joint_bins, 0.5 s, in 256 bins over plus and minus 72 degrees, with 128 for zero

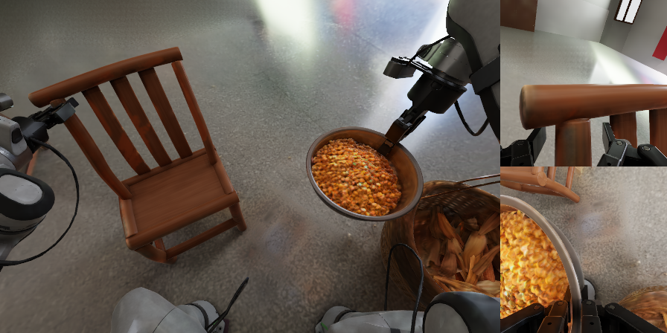R joints 9 -11 -20 -91 14 61 -46, 381 -264 552, -28 33 -90, 59 -69 -43, 12. L joints -27 -53 53 -138 2 170 23, 500 551 589, 96 -2 -27, 5 -96 27, 66. Camera 57 8 1003, 52 7 -85, 4 -100 -6

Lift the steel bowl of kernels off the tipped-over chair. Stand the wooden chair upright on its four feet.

132 124 135 121 133 136 144 0 140 118 121 127 129 114 127 191
